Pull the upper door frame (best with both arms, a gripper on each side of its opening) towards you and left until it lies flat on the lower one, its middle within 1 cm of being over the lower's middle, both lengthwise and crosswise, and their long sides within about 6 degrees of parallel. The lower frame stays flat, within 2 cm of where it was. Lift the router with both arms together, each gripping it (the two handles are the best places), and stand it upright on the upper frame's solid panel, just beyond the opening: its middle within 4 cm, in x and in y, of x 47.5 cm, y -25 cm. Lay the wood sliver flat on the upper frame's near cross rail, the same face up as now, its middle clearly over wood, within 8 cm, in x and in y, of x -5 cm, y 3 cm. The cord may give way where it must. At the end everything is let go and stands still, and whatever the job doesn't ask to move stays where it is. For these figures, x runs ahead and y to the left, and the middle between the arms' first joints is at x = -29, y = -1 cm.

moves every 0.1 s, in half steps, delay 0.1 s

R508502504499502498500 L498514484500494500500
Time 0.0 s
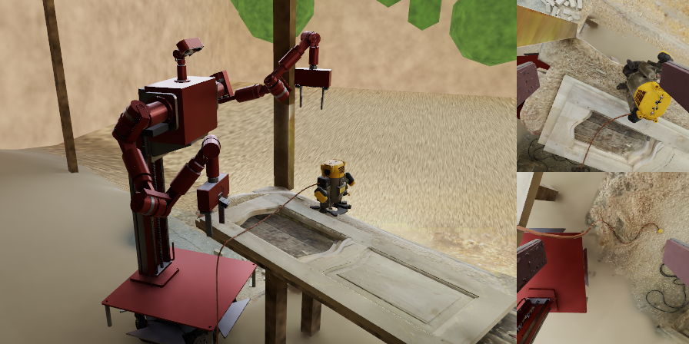C520 R466686602502600501467502405094e423658587 L563617776499600501593501464094e517586765

R515502501497506497500 L499524466500488500500
R525504504496510495500 L495544438500480500500
R532506508496512495500e512494498 L494562417502474499500
R541510513494514494500e515492501 L493572407502472499500
R550512514492518490500 L493576403500470500500e481560477
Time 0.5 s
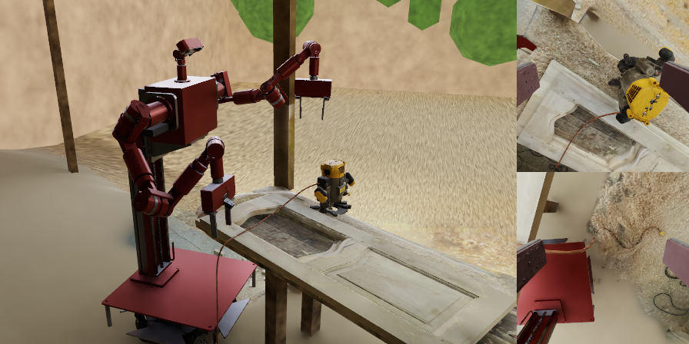C520 R473689605506600497458500409094e425658589 L562631759499600502599501485094e512596759

R557514516492520490500 L488582405496468499500e495586491
R562516519490522489500 L483588409492468496500
R562516520490522489500 L476594419483468493500
R562516520492520488500 L468600428475466490500
R562514520492522488500 L461606437471466489500
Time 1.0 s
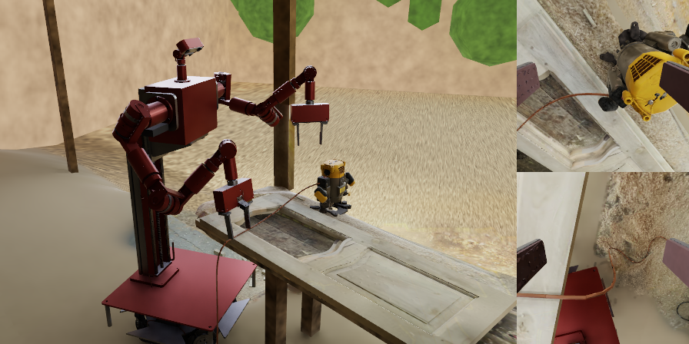C520 R488693610514598488442498418094e432660596 L558653737504600491599498515094e506619756

R562514519492522490500 L458608441468468488500
R562516519492522490500 L458608441468468488500
R562518519490522489500 L458608441468466488500
R550522514492516490500 L458608443470466487500
R537526510495512493500 L458608443470466487500e375598555
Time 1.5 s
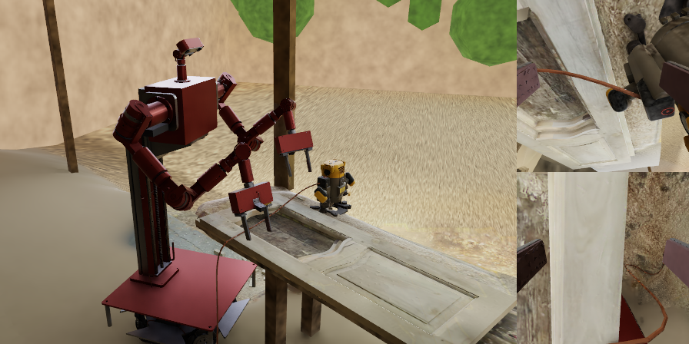C520 R505699616521595477427499432094e438661606 L547681720523591466587496549094e484654763

R518528502497506497500 L466602453473472490500
R503528497 L473596465480480492500
R498520494 L486572484490488497500
R498512494 L497548499e502526542
R500504494 L504518501e518518534
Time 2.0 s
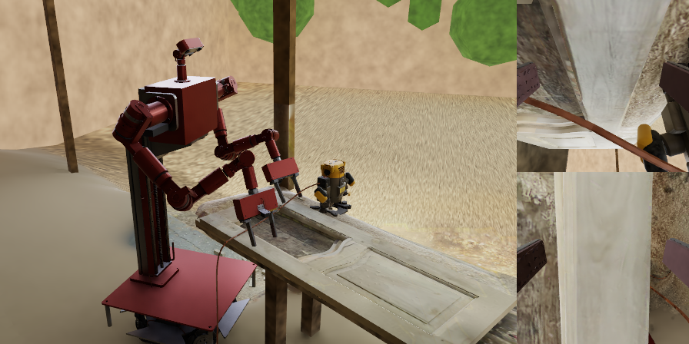C520 R509706618523594475425500434094e438663610 L539705709536582456576502565094e458669773

R501498496 L506504504
R501498496 L505498502
R500498494 L504498501
R500496494 L504498501
R500496494
